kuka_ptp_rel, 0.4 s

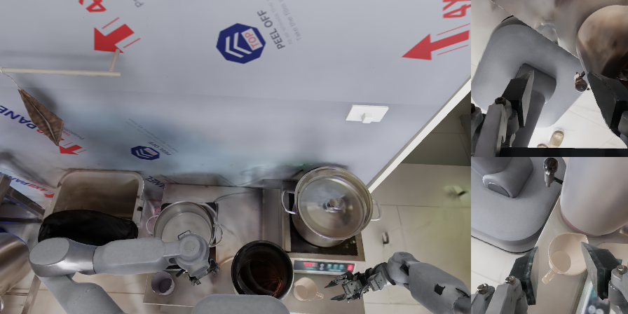R joints 76 15 -163 97 9 44 -29, 213 -345 292, -17 59 -79, 87 47 16, 43. L joints -11 -40 57 -135 -167 -23 -88, 227 108 398, -7 -7 -100, 53 -85 2, 52. Camera 57 13 1550, 50 1 -87, 4 -100 1

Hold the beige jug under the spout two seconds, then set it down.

R: PTP_REL {A1 -50.66, A2 0.30, A3 35.76, A4 -12.01, A5 10.18, A6 1.94, A7 10.55}
R: GRIP(41.9)
L: PTP_REL {A1 0.06, A2 -0.13, A3 0.06, A4 -0.04, A5 0.04, A6 -0.12, A7 0.02}
L: GRIP(52.5)
